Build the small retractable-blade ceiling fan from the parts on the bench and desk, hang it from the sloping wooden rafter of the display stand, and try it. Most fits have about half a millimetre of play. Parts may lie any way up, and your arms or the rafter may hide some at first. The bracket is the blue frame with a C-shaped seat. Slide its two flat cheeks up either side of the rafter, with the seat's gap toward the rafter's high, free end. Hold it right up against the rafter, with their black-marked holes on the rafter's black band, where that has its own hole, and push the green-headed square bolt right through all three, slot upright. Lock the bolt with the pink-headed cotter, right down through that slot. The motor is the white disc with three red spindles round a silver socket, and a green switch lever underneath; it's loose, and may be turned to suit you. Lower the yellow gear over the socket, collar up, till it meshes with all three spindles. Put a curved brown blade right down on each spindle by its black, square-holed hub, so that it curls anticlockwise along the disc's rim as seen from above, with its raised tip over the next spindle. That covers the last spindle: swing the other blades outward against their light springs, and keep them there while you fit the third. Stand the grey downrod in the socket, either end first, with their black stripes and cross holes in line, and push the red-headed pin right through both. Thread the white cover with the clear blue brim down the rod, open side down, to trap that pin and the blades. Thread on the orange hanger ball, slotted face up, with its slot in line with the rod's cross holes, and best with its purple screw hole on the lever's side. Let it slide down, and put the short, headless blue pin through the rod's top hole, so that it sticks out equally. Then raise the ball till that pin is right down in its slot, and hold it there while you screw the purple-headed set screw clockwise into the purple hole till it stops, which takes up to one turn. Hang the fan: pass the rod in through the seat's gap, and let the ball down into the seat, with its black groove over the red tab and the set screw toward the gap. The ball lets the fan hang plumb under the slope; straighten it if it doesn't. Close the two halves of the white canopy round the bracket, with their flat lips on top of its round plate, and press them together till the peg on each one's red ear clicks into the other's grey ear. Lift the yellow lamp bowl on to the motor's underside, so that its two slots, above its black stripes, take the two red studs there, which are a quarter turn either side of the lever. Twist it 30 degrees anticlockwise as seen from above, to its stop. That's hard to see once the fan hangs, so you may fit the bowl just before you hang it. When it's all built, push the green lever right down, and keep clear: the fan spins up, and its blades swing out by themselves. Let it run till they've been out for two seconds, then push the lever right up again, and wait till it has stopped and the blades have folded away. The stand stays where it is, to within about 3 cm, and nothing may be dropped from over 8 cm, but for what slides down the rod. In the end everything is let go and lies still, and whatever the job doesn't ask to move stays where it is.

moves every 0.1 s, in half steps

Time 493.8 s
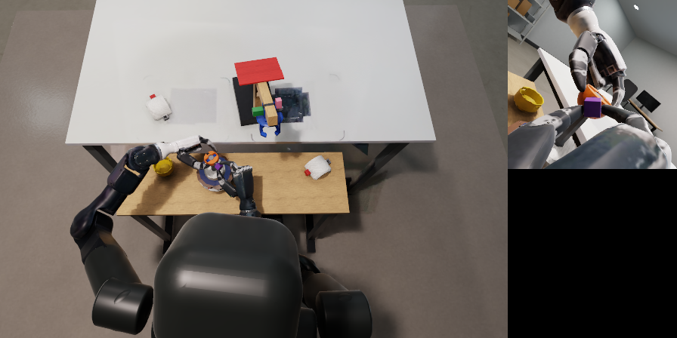C568 R472748354419493558547434558016e535759272 L466747361580552471536497593046e389729300

R498502496489500513490
R498502498489502513490
R498502498492502508490
R498502498496500504490e502500502
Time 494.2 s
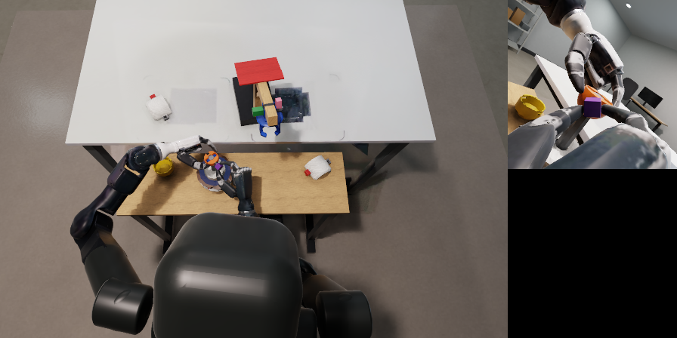C568 R472748354420490559552441562016e534759270 L466746361580552471536497593046e389729300

Re506500504
hold
hold
hold
R498502498489502511490
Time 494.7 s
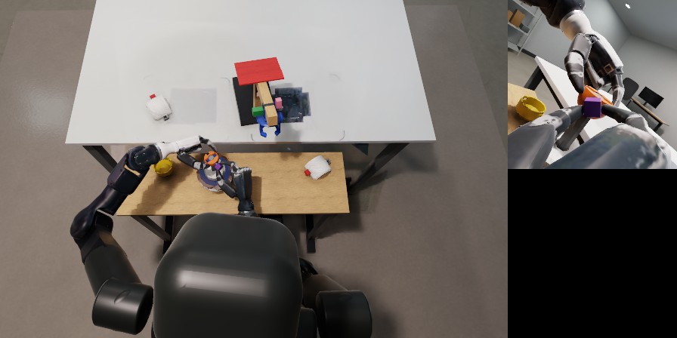C568 R472748354420490559553443563016e534759270 L466746361580552471536497593046e389729300

R498502498479502521490
R496502498474500529490
R496502496474500529490
R496502496474502529490
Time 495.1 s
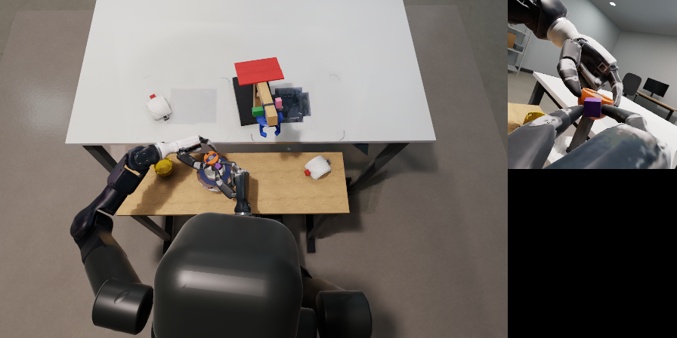C568 R471748354422485561561464570016e531760266 L466747361580552471536498593046e389729300

R498502496474502529490e487502487
R502502494483502519490e504502496
R510504493494502504490
R508504496
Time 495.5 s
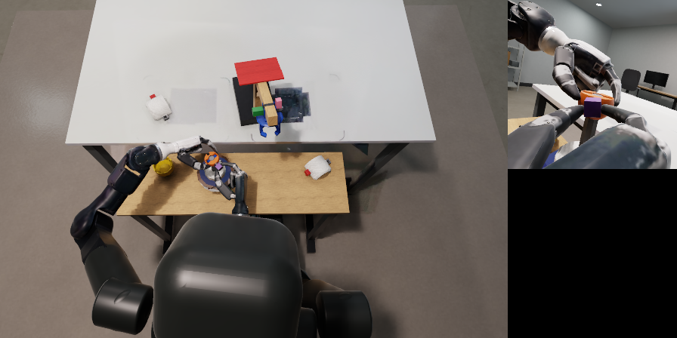C568 R472748353424483563565477572016e530760265 L467746360580552470537498593046e389730300

R508506494
R510506491496500502490
R508506494
R506504496 L496500504
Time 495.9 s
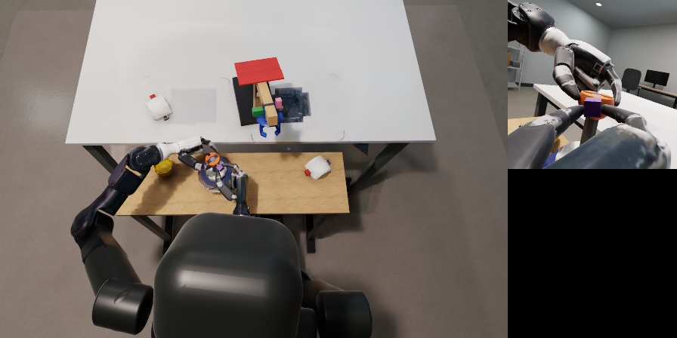C568 R472748353424483563565478573016e530760264 L467746360580552469537498593046e389730300

R504504498 L496500504
R504504498 L496502504
R504504498 L496500504
R504504498 L496500504
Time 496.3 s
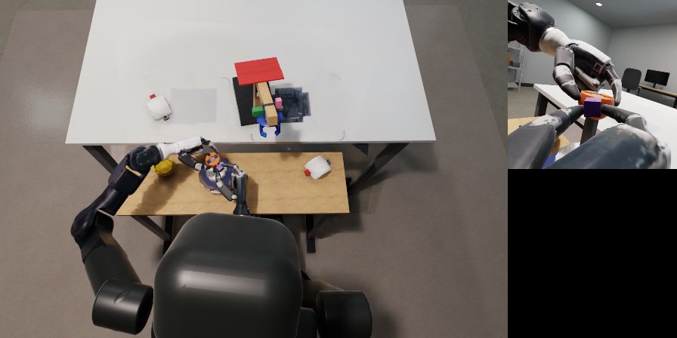C568 R473748353424483563565478573016e531760264 L467747360580552469538498593046e389730300

R504504498 L496500504
R504504498 L496500504
R504504500 L496500504
L496500504
L496500504
L496500504
L496500504
L496500504
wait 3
R500498500506500494490
R498496502511500487490
R496496502515498483490
